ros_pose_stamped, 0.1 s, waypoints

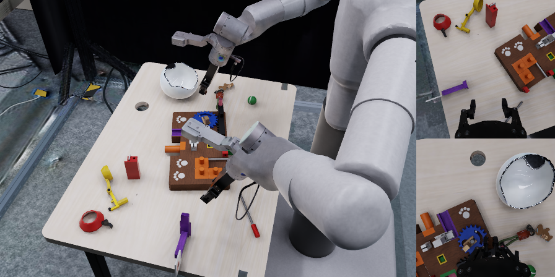R 430 -153 123, 34 -5 -94, -14 -99 0, 11. L 308 244 150, 45 -14 -88, -27 -96 2, 53. Camera 167 853 984, 17 -67 -72, -97 -24 0
right_pose: {position: {x: 0.4304, y: -0.1535, z: 0.1233}, orientation: {x: 0.983, y: -0.070, z: 0.172, w: 0.013}}
right_gripper: {position: 0.0111}
left_pose: {position: {x: 0.3082, y: 0.2439, z: 0.1495}, orientation: {x: 0.961, y: -0.131, z: 0.240, w: 0.042}}
left_gripper: {position: 0.0532}

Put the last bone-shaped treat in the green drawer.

right_pose: {position: {x: 0.3978, y: -0.1168, z: 0.1153}, orientation: {x: 0.982, y: -0.071, z: 0.172, w: 0.014}}
right_gripper: {position: 0.0005}
left_pose: {position: {x: 0.3102, y: 0.2949, z: 0.1514}, orientation: {x: 0.951, y: -0.168, z: 0.257, w: 0.047}}
left_gripper: {position: 0.0527}
